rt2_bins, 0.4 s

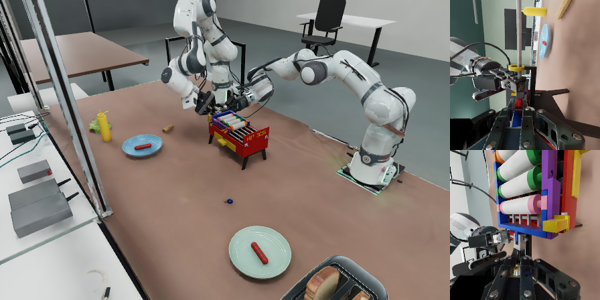R 310 -189 156, -71 1 -70, 70 -7 -71, 8. L 277 -155 150, 99 17 -1, 0 -6 -100, 15. Camera 1126 908 806, -53 -65 -55, -78 63 0

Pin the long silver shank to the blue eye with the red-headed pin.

0 127 128 129 128 128 128 255 128 128 129 128 128 128 163
